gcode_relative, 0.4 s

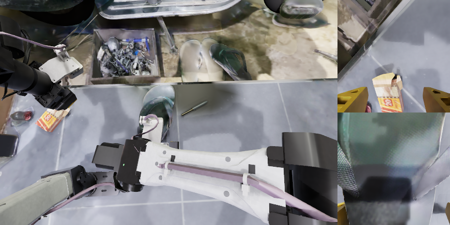R 101 36 190, 26 -10 -96, -7 -99 8, 94. L 264 300 288, 23 4 -97, -68 -71 -19, 55. Camera 55 5 719, 30 -3 -95, -4 -100 2

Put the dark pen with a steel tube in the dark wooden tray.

T1 G91 G1 X2.2 Y-15.1 Z28.6 A1.8 B0.0 C-6.2 S93.6
T2 G91 G1 X-6.0 Y-54.1 Z-5.8 A-3.4 B-0.1 C-3.6 S54.3
